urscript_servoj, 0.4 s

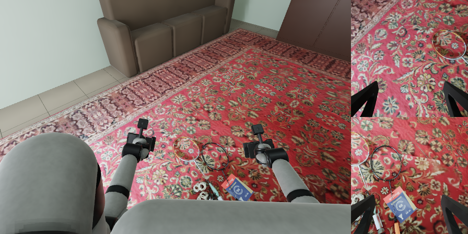R joints 6 16 0 -83 -1 29 -6, 552 -292 496, 68 -6 -73, 10 -98 18, 81. L joints 9 12 -2 -89 -2 30 -3, 565 244 518, 73 4 -68, -9 -98 -15, 81. Torso joints 480. Base. Camera 62 55 1205, 69 4 -72, 4 -100 -2
servoj([0.1119, 0.2764, 0.0016, -1.4546, -0.0215, 0.5080, -0.1016]) # right
rq_move(26) # right
servoj([0.1530, 0.2116, -0.0356, -1.5562, -0.0368, 0.5230, -0.0450]) # left
rq_move(25) # left
set_torso([0.480])
set_base([0.000, 0.000, 0.0000])

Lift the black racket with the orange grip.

servoj([0.0757, 0.2573, 0.0204, -1.2005, -0.0690, 0.3450, -0.1682]) # right
rq_move(48) # right
servoj([0.1611, 0.1774, -0.0554, -1.4280, -0.0652, 0.3988, -0.0637]) # left
rq_move(49) # left
set_base([0.000, 0.000, -0.0004])
